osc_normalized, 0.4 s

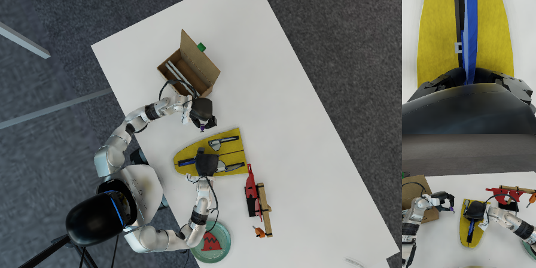R 286 4 53, -4 11 -99, 23 97 10, 6, tips -21 74 119, -20 96 119, -53 48 55. L 335 131 98, -28 -57 -77, 80 -58 14, 16, tips 23 69 120, 27 102 117, 58 47 55. Camera 298 64 1049, 2 4 -100, 92 -40 0

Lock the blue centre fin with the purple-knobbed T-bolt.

[-0.088, 0.018, -0.017, 0.021, 0.092, -0.008, 1.00, 0.000, 0.000, 0.000, 0.000, 0.000, 0.000, 0.000, 0.000, 0.000, 0.000, 0.000, 0.000, 0.000, 0.000, 0.000, 1.00, 0.000, 0.000, 0.000, 0.000, 0.000, 0.000, 0.000, 0.000, 0.000]
